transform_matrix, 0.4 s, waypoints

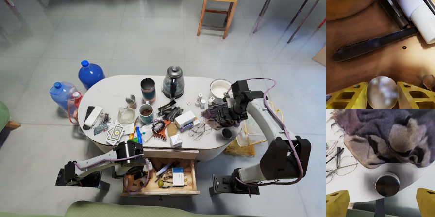R 293 -349 126, 16 2 -99, 17 -99 1, 70. L 94 84 -238, 20 -53 -82, -94 -34 0, 30. Camera -106 -44 901, 50 3 -87, 4 -100 -1
right matrix: 0.972 0.171 0.160 0.293 0.171 -0.985 0.019 -0.349 0.161 0.009 -0.987 0.126; gripper: 0.070
left matrix: 0.281 -0.940 0.196 0.094 -0.774 -0.342 -0.532 0.084 0.567 -0.002 -0.824 -0.238; gripper: 0.030

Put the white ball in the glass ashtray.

right matrix: 0.972 0.173 0.160 0.293 0.172 -0.985 0.018 -0.349 0.161 0.010 -0.987 0.126
left matrix: 0.281 -0.940 0.196 0.091 -0.775 -0.342 -0.532 0.088 0.567 -0.002 -0.824 -0.222; gripper: 0.023
